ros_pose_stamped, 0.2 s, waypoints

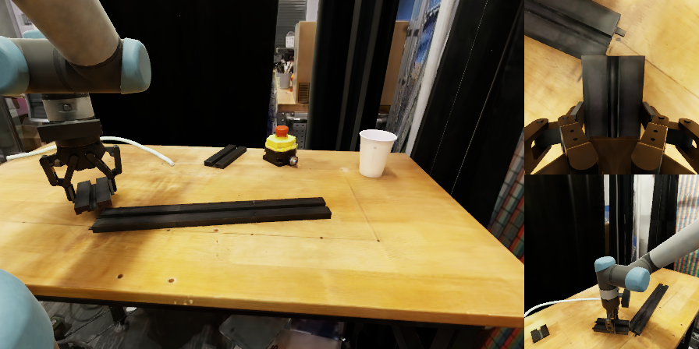R 376 247 32, -8 -6 -100, -67 74 1, 60. Camera -49 -211 325, 88 19 -44, 21 -98 1
pose: {position: {x: 0.3758, y: 0.2469, z: 0.0323}, orientation: {x: 0.361, y: -0.931, z: 0.015, w: 0.048}}
gripper: {position: 0.0604}

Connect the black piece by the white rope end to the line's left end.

pose: {position: {x: 0.3727, y: 0.2480, z: 0.0455}, orientation: {x: 0.361, y: -0.931, z: 0.016, w: 0.045}}
gripper: {position: 0.0203}
